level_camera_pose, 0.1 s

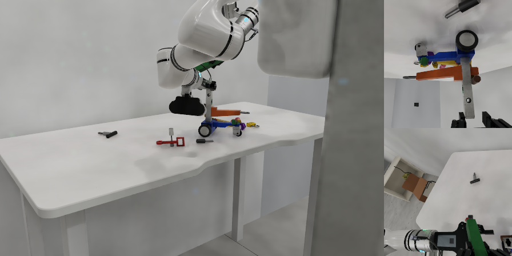R 67 75 1098, -61 67 -42, 19 64 74, 18. L 46 153 1094, 30 27 91, -95 -2 31, 33. Camera 318, 0 26 97, 100 0 0
R517519525439567458519564574018 L511538523530527591405498531033

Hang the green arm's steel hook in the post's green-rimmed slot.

R517519525439567458519564574000 L512538525529527592405499530035
